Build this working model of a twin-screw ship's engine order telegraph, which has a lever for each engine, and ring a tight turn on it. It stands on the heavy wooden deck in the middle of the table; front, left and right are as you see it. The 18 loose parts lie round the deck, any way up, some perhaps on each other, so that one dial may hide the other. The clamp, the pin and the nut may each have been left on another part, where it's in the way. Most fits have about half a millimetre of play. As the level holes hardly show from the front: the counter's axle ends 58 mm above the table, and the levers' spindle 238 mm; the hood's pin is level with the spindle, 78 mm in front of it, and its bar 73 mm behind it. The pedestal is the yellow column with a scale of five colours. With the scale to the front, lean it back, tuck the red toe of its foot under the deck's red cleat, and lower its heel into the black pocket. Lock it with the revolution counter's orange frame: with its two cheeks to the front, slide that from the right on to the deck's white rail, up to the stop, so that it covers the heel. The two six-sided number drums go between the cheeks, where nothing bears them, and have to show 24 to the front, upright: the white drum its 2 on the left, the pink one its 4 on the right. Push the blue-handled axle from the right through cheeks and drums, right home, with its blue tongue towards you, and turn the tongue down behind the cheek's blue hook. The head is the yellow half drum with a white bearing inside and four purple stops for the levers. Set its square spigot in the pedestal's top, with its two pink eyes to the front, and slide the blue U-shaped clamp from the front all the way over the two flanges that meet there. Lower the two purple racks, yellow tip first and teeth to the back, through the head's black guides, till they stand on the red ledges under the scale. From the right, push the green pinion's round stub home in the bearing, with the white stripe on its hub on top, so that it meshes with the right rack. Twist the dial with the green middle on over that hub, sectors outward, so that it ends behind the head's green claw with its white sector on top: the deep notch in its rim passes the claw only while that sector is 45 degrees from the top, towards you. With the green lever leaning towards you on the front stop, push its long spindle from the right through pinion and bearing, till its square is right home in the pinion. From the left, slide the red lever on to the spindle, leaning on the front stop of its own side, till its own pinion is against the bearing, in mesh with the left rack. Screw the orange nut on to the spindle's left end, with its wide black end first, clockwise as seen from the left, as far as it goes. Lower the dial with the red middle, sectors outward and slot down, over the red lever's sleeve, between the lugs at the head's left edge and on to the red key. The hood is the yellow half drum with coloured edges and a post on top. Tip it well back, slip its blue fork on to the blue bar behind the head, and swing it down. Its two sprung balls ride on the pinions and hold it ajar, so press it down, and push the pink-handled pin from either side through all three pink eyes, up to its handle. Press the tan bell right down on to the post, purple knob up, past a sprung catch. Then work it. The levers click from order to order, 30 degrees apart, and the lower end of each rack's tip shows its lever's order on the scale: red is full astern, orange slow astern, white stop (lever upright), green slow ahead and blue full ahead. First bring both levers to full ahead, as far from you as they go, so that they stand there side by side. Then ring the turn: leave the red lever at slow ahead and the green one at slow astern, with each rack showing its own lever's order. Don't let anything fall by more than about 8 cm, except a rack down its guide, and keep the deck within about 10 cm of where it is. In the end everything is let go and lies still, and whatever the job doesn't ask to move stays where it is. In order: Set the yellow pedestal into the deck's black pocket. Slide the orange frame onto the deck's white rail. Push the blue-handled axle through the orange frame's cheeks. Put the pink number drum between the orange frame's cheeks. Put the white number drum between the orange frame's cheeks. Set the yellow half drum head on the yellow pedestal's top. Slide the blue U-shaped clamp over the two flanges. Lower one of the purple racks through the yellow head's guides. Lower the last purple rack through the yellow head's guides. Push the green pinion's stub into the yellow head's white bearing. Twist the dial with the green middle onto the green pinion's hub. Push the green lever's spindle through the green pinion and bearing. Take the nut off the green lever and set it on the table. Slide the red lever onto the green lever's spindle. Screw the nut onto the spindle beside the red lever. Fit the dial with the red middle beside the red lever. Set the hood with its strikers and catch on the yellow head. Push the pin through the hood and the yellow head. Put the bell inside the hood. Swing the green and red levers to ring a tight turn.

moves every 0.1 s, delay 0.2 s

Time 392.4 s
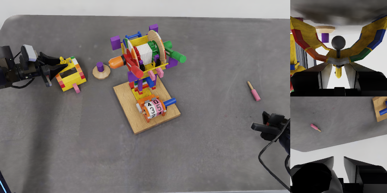C560 R577621311500558581403481514020 L432656378582528551447500585021

L502470499503501499490
L501484499502501498490
L501494499
L501495499
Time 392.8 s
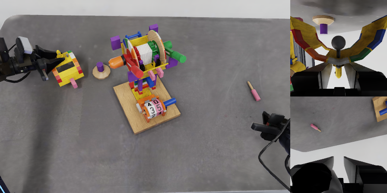C560 R577621311500558581403481514020 L431648378580529552446500584021

L501495499502502499490
L501495499502502499490
L501495499
L501495499
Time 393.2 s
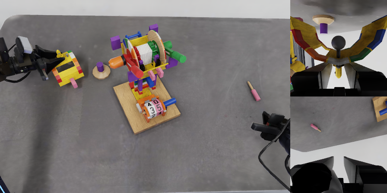C560 R577621311500558581403481514020 L431648378581529552446501584021

L501497500
L501498500
hold
hold
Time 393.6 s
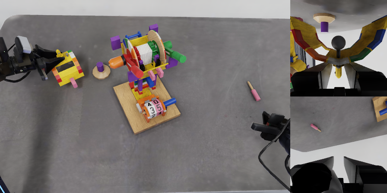C560 R577621311500558581403481514020 L432647378581527551447501585021

hold
L506478504500500498490
L511456508499500495490
L521444511494501492490
L528445510490502490490
L532453507484501488490
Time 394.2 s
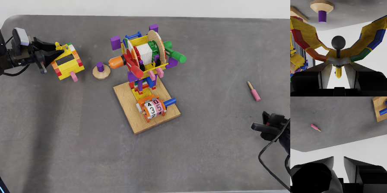C560 R577621311500558581403481514020 L433640380582525552447501585021

L534455506482501487490
L535455504481501487490
L536456502481501488490
L537459499479501488490
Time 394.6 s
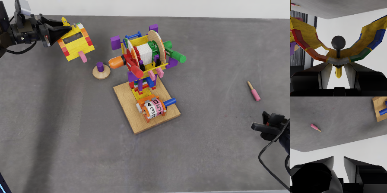C560 R577621311500558581403481514020 L446618384587520545451521585021

L537461498479501489490
L537465497478501490490
L536469496478501490490
L536475494477502491490
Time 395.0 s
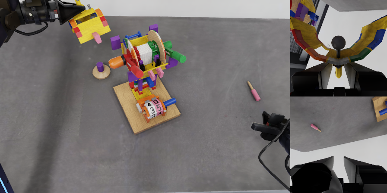C560 R577621311500558581403481514020 L460600383591516537460545579021

L536477494478502492490
L535481493479502493490
L533486493480501494490
L524493496484500496490
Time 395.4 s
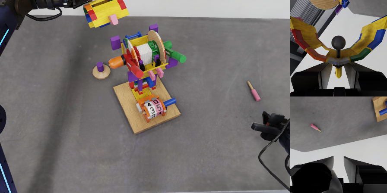C560 R577621311500558581403481514020 L475588380595513528470567568021

L521498498487499497490
L519500500489499498490
L519501500490500499490
L516501500492500499490
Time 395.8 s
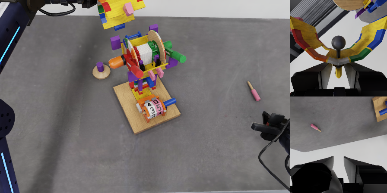C560 R577621311500558581403481514020 L484585377597512523477580555021

L509502502494498499490
L507505504496498500490
L506507505
L507508504
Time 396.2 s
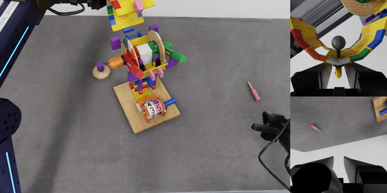C560 R577621311500558581403481514020 L490584376597512520479585549021

L507508504498498500490
L507508505
L506507504498498500490
L504505504
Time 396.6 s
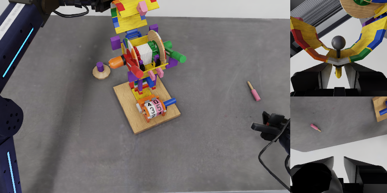C560 R577621311500558581403481514020 L492586376597513519480586547021

L502504504
L501504505
L501503505
L501503504
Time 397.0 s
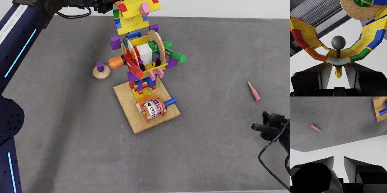C560 R577621311500558581403481514020 L493587376597513519480586546021

L501503504
L501502503
L500501502
hold
hold
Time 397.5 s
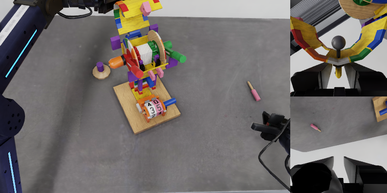C560 R577621311500558581403481514020 L493587377597513520479586546021

hold
L500504501
L499507501
L499507502
L499505502
L499504501501501500490
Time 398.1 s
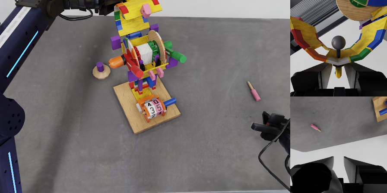C560 R577621311500558581403481514020 L494590377597513520479587545021

L499506501
L498507502
L498506502
L499504501
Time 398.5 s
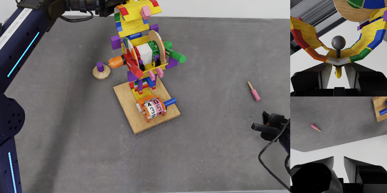C560 R577621311500558581403481514020 L493591377597513520479587545021

hold
hold
L503500495507500504490
L506499489514501507490
L508500485519500510490
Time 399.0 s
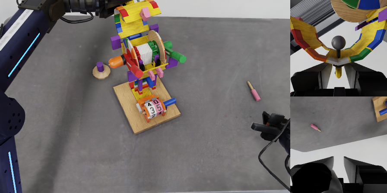C560 R577621311500558581403481514020 L493592378597513520479586546021

L508500484520500510490
L507502484520499510490
L507503484520500509490
L507504485520500509490
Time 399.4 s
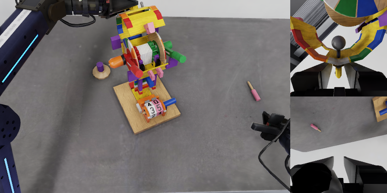C560 R577621311500558581403481514020 L496591372596519522471572564021

L507505485520500509490
L506506487519499509490
L505506489517499508490
L504505491514499507490
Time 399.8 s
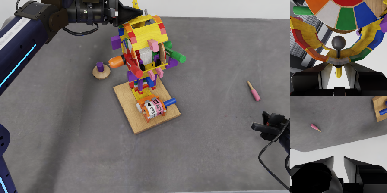C560 R577621311500558581403481514020 L499592366593523527465550579021

L502503496508499504490
L502502497506499503490
L501503496507499503490
L502504495509499504490
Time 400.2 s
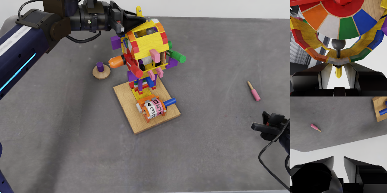C560 R577621311500558581403481514020 L501594362592525531462536585021

L502504495509500505490
L502503496508499504490
L501502498505499503490
hold
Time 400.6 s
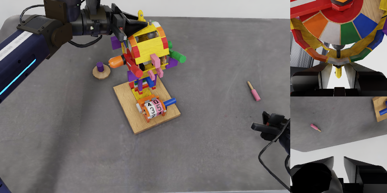C560 R577621311500558581403481514020 L502595360591526533461526588021

hold
hold
L500502498504499502490
L501504496507499503490
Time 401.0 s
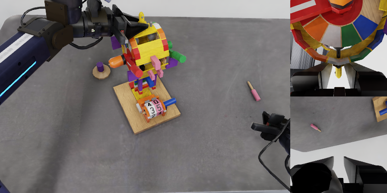C560 R577621311500558581403481514020 L502596360590526533460523589021

L501503498505500502490
L501503498505500502490
L501503497506500503490
L501504496508499503490
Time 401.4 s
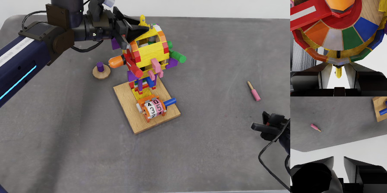C560 R577621311500558581403481514020 L502597358590527535460516590021

L501505496508499503490
L501503499505499502490
hold
hold
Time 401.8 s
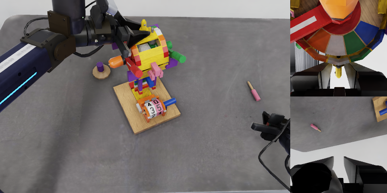C560 R577621311500558581403481514020 L503598357589527537460507591021

hold
R505504514496498497510 L500500500
R510508527492496494510 L500499500
R511506531492494493506 L500499500500500500490
R511506531494493493500 L500499500500501500517
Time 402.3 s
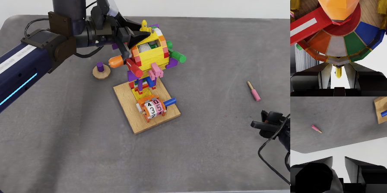C560 R578623313501562578402483514027 L503598357589527538459506591021

R513508532494493494500 L500499499500501500517
R513510531494493494500 L500499499500501500514
R514512530495493495500 L500499498
R515515529495493496500
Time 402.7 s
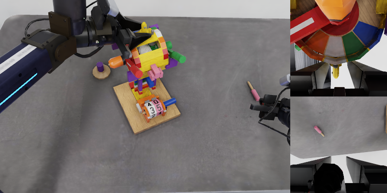C560 R583628325500571570401492509030 L503598357588527538459505591035

R515517528495493496500 L500499498
R515518526496493496500 L501499498
R515520525496493497500
R515521524496493497500
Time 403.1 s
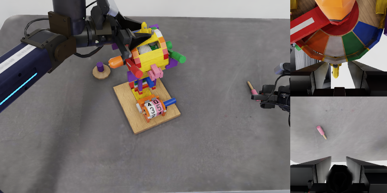C560 R589635335499577563400497502030 L503598357588527538459505591036

R516523523496493498500 L495498497
R517525521496493498500 L489497495
R516525520496493499500 L485496494
R515526518497493499500 L486497493
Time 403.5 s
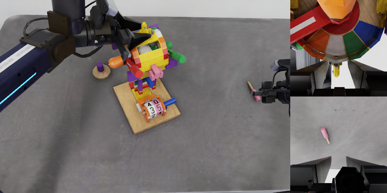C560 R596645342497582558400500494030 L502598356589527537460506591036

R515528517497493499500 L486498493
R515529515497494499500 L486498493
R515530514497494500500 L492500495
R515532512497494500500 L497501497
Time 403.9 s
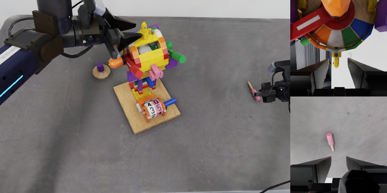C560 R602656348494585552401501487030 L497596354589526538460505591036

R514532511497494501500 L500502499
R507519507498496501500 L486501495499496501500
R501506504 L471499491498492502500
R498500503 L464497491498490503500
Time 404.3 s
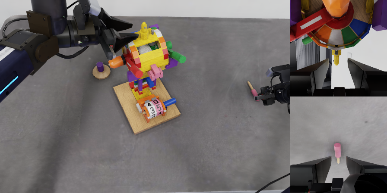C560 R608667351491588547402500481030 L495596353589527538459506591036

R498501502 L464500492498488504500
R498501502 L463507491497486505500
R498501502 L468507493498487505500
R498501501 L469507492498487505500
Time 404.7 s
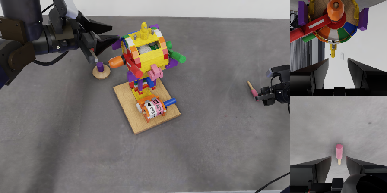C560 R608668352491588547402500480030 L482594349582530548448506585036

L466509490497486505500
L470509491497487504500
L470510489497487505500
L467512487497486505500
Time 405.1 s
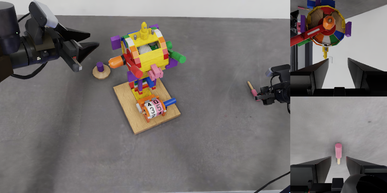C560 R608668352490587548402500480030 L470596345572536560435504576036

L470511488497487505500
L471512488498487505500
L469515485497486505500
L471513486497487505500
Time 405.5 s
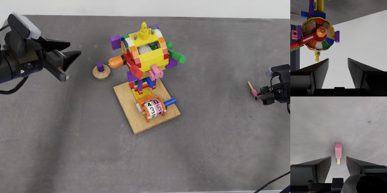C560 R608668352490587547402500480030 L459599341560541569424503565036

L472513485497487505500
L470516483497486505500
L472515484497487505500
L472515483497487505500
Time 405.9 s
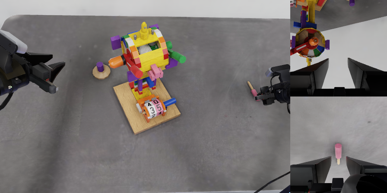C560 R608668352490587547402500480030 L449603335545547576414499552036

L471518480497486505500
L472518480497487505500
L473518480497487505500
L473518480497487505500
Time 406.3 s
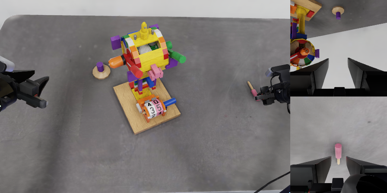C560 R608668352490587547402500480030 L439609328530552580407495538036

L475517480497488505500
L484511487498492503500
L487510489499494503500
L487510489499494503500
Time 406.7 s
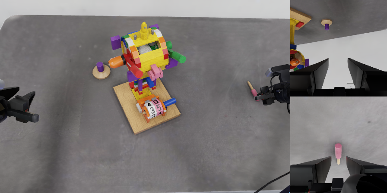C560 R608668352490587547402500480030 L430615321516556581403492524036

L487510489499493503500
L490508491499494502500
L491506492499495502500
L492505493499496502500
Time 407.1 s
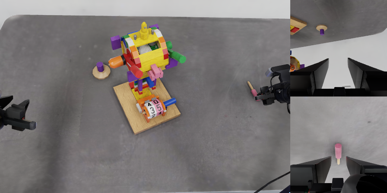C560 R608668352490587547402500480030 L427618317509557581402489519036

L493505494499496502500
L493506494500496501500
L493505494500496501500
L494504495500497501500
